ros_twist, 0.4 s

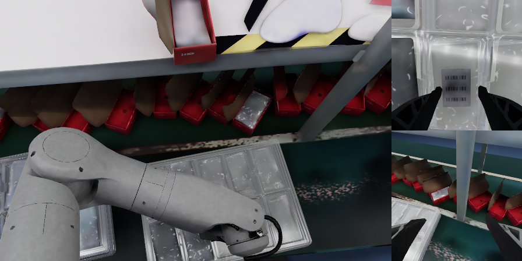R 251 -402 353, 74 33 -59, 38 -92 -3, 82. L 180 -56 61, 4 0 -100, 17 -99 0, 51. Camera 109 30 877, 40 -3 -92, -9 -100 0

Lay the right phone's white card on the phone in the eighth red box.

right_twist: {linear: {x: 0.000, y: 0.000, z: 0.000}, angular: {x: 0.00, y: 0.00, z: 0.00}}
right_gripper: {position: 0.082}
left_twist: {linear: {x: -0.002, y: 0.000, z: -0.018}, angular: {x: 0.00, y: 0.00, z: 0.00}}
left_gripper: {position: 0.046}
